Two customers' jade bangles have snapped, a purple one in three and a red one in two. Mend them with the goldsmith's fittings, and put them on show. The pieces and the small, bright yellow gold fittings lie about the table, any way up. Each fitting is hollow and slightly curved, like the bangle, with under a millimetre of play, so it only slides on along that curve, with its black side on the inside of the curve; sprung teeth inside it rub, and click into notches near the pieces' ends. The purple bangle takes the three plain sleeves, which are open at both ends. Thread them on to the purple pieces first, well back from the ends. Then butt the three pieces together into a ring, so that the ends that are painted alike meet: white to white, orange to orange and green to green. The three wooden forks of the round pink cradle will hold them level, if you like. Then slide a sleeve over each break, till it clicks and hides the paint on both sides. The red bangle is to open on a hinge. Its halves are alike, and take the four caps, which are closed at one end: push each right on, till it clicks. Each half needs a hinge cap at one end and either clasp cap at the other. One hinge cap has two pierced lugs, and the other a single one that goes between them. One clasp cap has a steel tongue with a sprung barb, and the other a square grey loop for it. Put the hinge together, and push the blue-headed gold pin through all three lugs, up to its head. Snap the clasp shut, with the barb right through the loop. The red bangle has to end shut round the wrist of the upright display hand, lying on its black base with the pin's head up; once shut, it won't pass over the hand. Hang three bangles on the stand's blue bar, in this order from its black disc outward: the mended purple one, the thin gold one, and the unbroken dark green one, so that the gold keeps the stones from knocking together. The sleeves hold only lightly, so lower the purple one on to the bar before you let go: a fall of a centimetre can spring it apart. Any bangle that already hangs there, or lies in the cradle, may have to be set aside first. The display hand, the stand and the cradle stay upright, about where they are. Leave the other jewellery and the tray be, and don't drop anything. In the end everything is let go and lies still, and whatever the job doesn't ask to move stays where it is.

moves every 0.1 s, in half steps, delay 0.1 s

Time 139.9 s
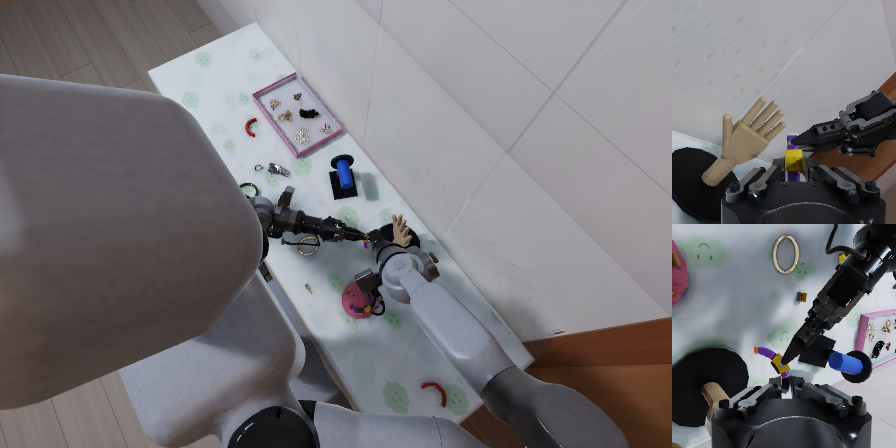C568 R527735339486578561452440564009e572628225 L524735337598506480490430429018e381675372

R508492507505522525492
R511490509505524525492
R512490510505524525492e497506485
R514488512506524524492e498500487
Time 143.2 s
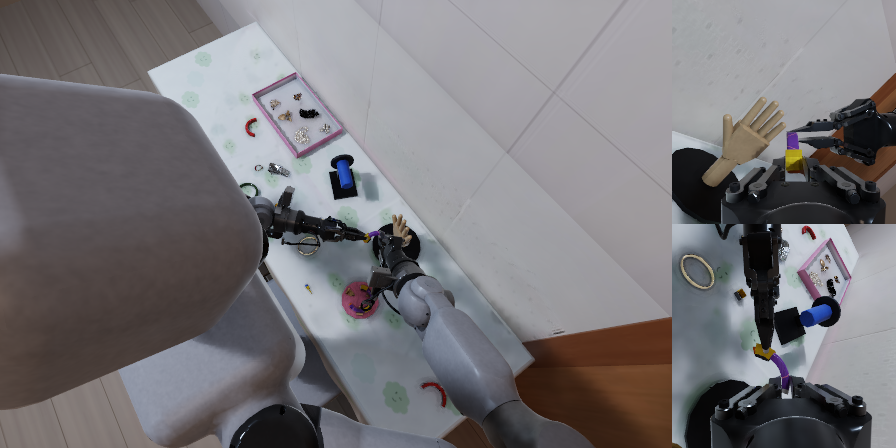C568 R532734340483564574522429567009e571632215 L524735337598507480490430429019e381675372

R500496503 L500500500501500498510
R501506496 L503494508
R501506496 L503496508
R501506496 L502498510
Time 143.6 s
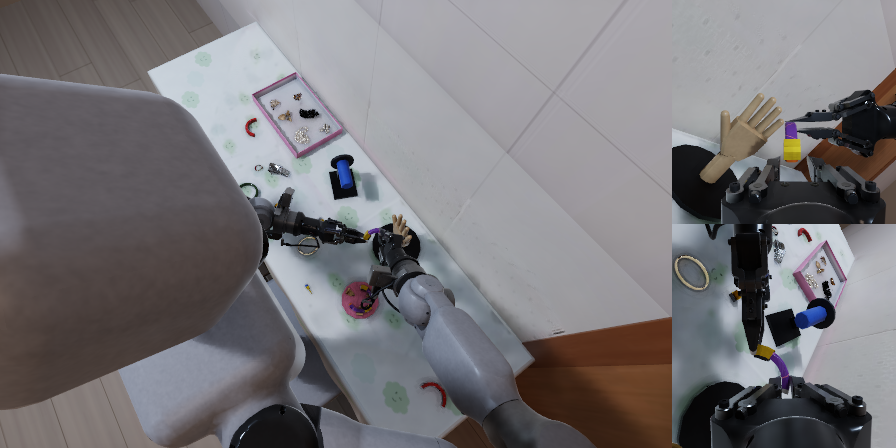C568 R532732341482563575521428566009e571632215 L524735336598506479490430429029e381675372

R501506496 L502498510
R501506496 L492496512
R501506496 L480496514
R501506496 L484496512
R501506496 L488494511
R500504497 L487492512
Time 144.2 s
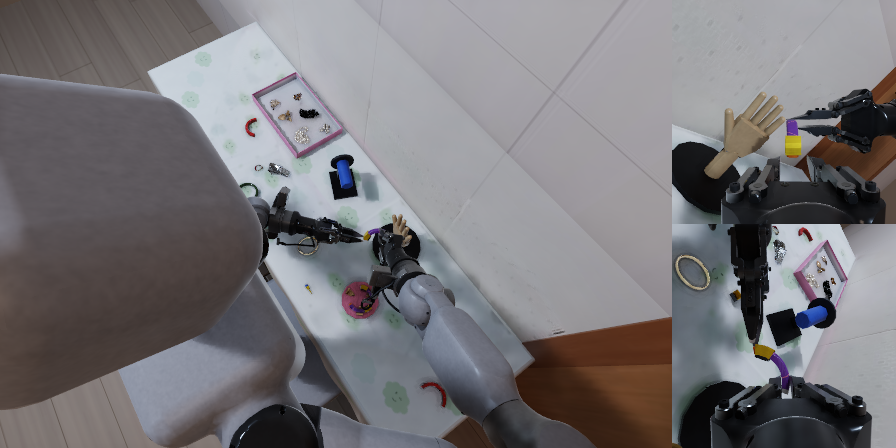C568 R532733341482564575521428566009e571632215 L520735336598506479490430429029e380673372

R500504497 L485494514
L494494510e487498491
L496492510e488500490
L496492510
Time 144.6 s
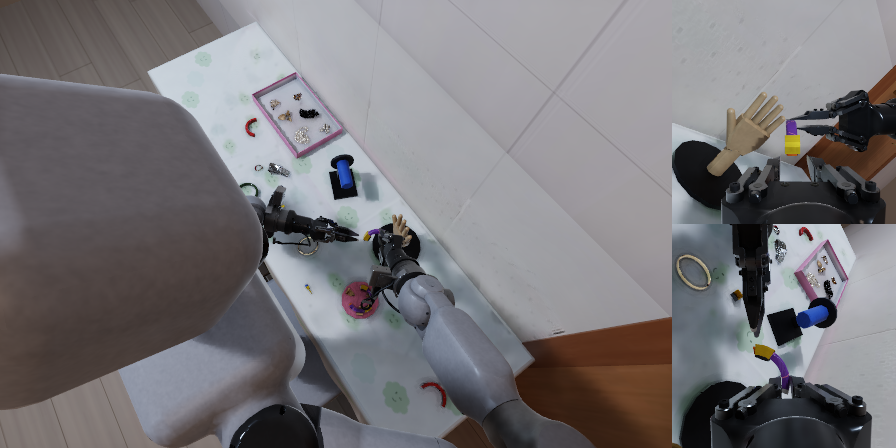C568 R532733341483564575521428566009e571632215 L518735337598507479490430429029e378671372

L494492510
L492494512
L492494512
L495494512
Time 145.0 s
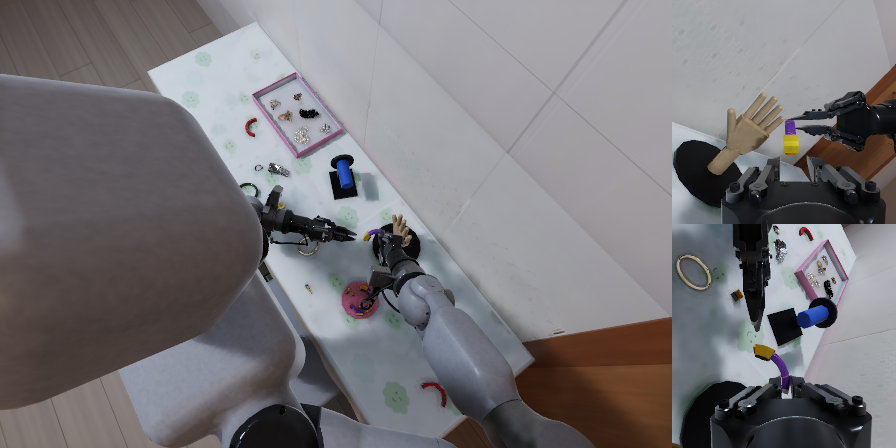C568 R532733341483564575521428566009e571632215 L516735337598507479490430429029e377670372

L499494510
L503494508e494502492
L503494508e494502492
L503492508
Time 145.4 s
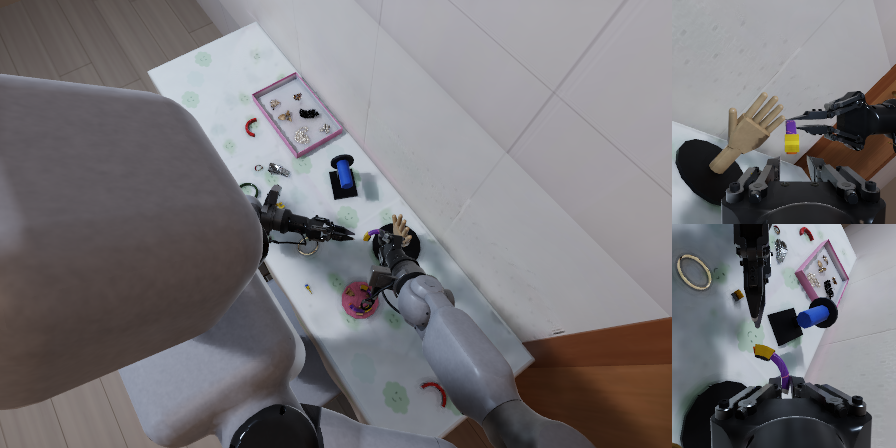C568 R532733341482564575521428566009e571632215 L515735338598507480490430429029e376670371

L503494508
L503494508
L503494508
L503494508
L503494508
L503494508
L503494508
L502496507
L502498504
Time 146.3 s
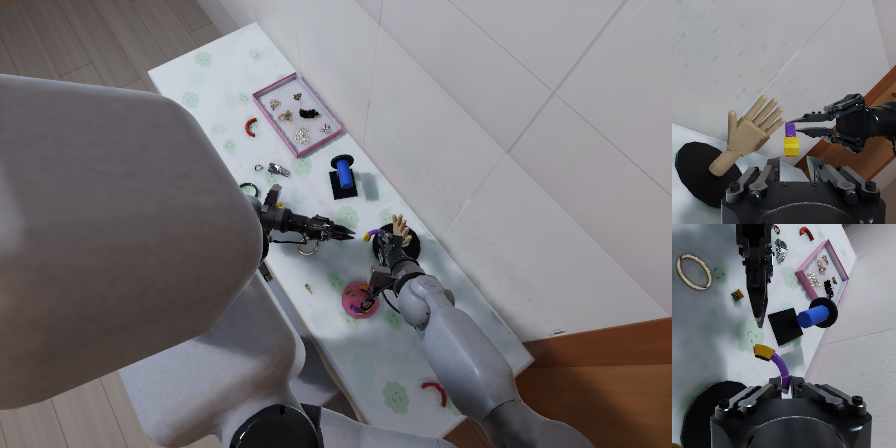C568 R532733341483564575521428566009e571632215 L515734338598506480490431429029e376670371

hold
R501506496496498499492e500496503
R504520483484492497492e502490510
R511534469472484492492e503482518
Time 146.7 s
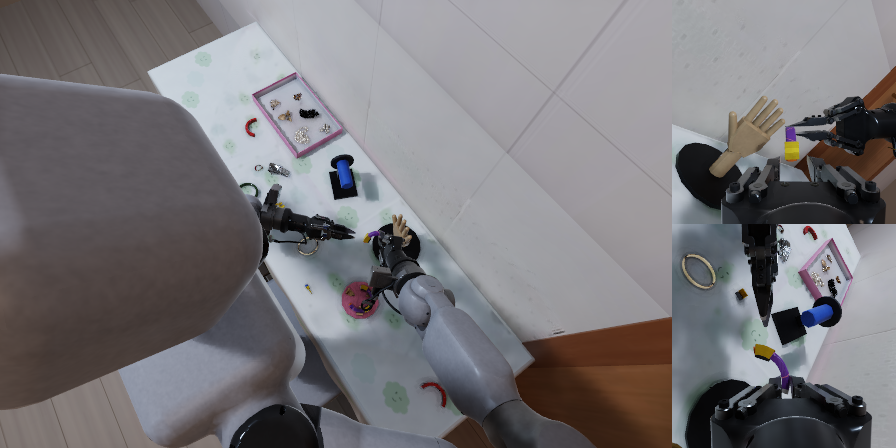C568 R532736338481568570519432571009e571631216 L516734338598506480490431429029e376670371

R521536460468480488492e503476524
R530530457466480487492e503474524
R533524459471484488492e503476521
R525510477484490491492e501484514
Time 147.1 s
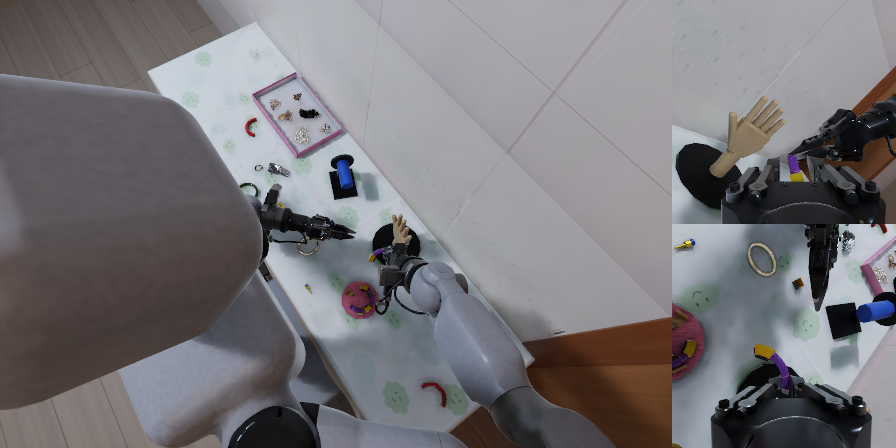C568 R537744328479585549503451587009e572628219 L516734338598506480490431429029e376670371

R514500493494496495492e500492506
hold
R499498504
R499496504
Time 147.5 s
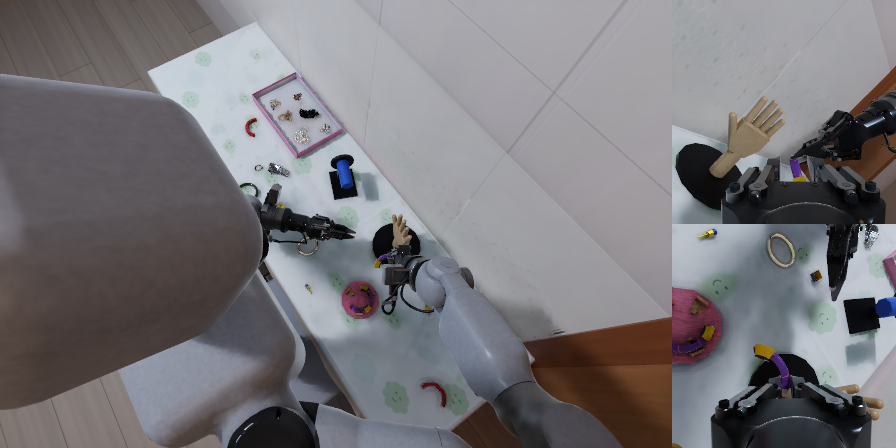C568 R539744327480587546501454589009e572626221 L516734338598506480490431429029e376670371

R499496504
R499496504
R499496504
R499496504
R499496504
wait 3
R487512494494496500492e501502514
R456542475477482502492e503506555
R423572449457468500492e502514602
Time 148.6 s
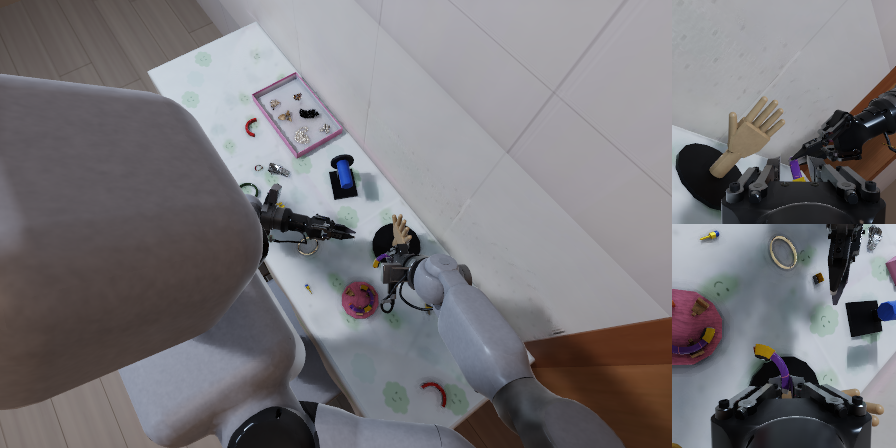C568 R534747325477590538496460591009e571627228 L516734338598506480490431429029e376670371

R413584430446460498492e494520629
R419570425446458495492e483522633
R444550436456464493492e476520614
R466528460473476495492e481514571
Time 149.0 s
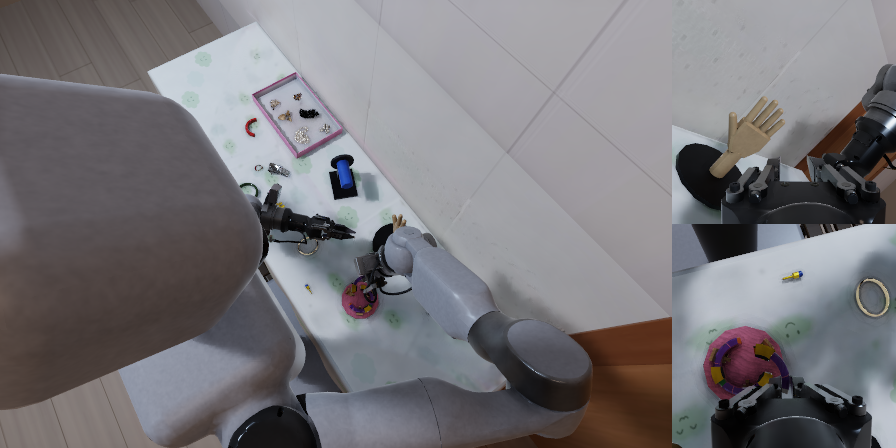C568 R518760311475597496467496594009e570630249 L516734338598506480490431429029e376670371

R492514482489492498492e492506528
R500506494
R502504494
R500502497
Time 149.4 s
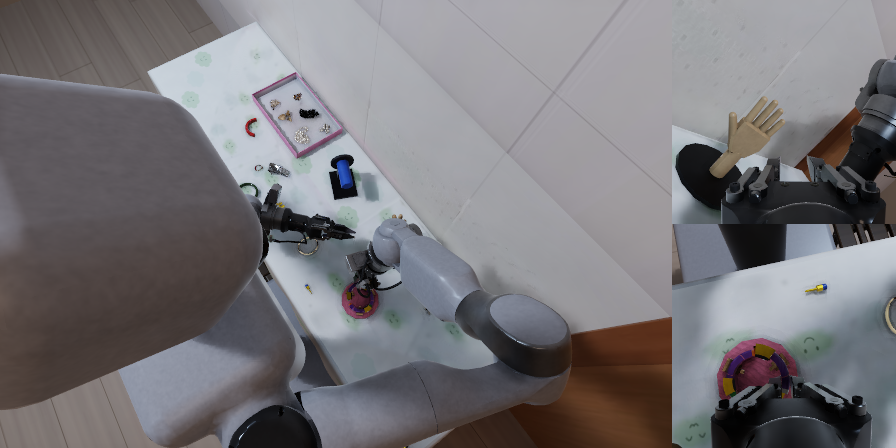C568 R517762309477597490463501593009e568631256 L516734338598506480490431429029e376670371

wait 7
R498506499
R498510499
R498512499
R497512500
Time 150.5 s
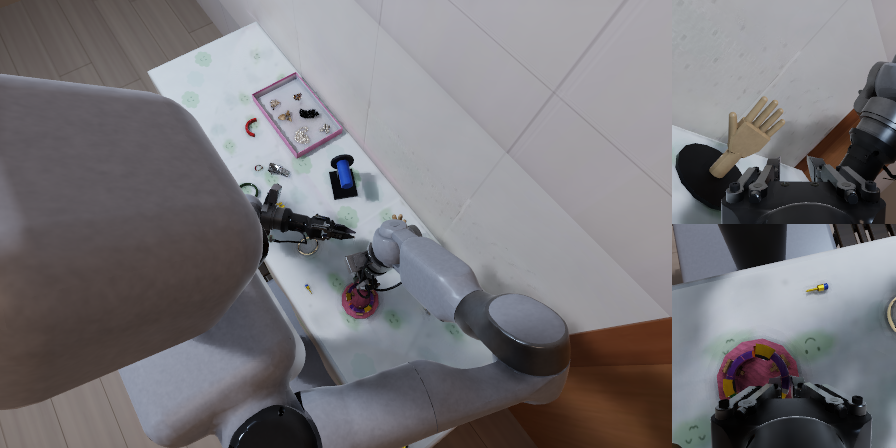C568 R516763309476597490464501593009e568632256 L516734338598506480490431429029e376670371

R497512500
R498512499501498498492
R500512500
R497512497
